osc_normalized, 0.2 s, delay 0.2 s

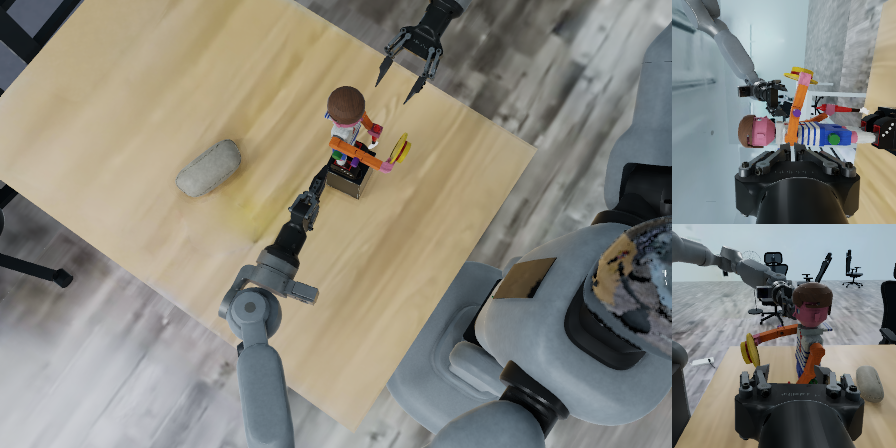R 455 -210 334, 0 93 -37, 100 -1 -3, 63. L 470 -8 329, 16 -99 -4, -5 3 -100, 6. Camera 251 250 1356, 14 -18 -97, -82 -57 -1

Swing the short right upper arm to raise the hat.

[-0.004, 0.003, -0.001, 0.000, 0.000, 0.000, -0.25, 0.019, -0.033, 0.003, 0.008, -0.061, -0.014, 0.89]
